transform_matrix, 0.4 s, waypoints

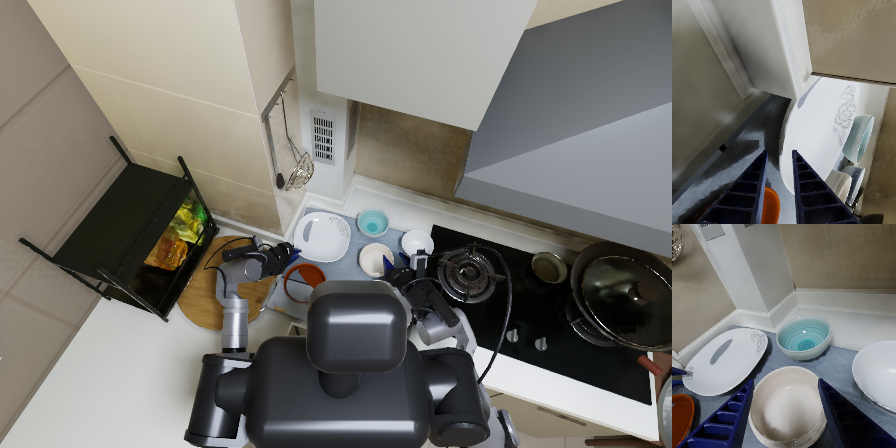R 422 -186 147, 90 34 -27, 27 -92 -27, 58. L 484 124 36, 56 -51 -65, 49 -43 76, 24. Camera -93 18 1225, 51 -2 -86, -1 -100 2
right matrix: 0.343 0.273 0.899 0.422 -0.166 -0.924 0.345 -0.186 0.924 -0.268 -0.272 0.147; gripper: 0.058
left matrix: 0.668 0.488 0.561 0.484 0.744 -0.433 -0.509 0.124 -0.006 0.758 -0.652 0.036; gripper: 0.024

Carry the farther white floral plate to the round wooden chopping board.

right matrix: 0.579 0.325 0.748 0.399 -0.390 -0.695 0.604 -0.142 0.716 -0.641 -0.276 0.127; gripper: 0.028
left matrix: 0.671 0.486 0.560 0.492 0.742 -0.437 -0.509 0.117 -0.003 0.757 -0.653 0.027; gripper: 0.000
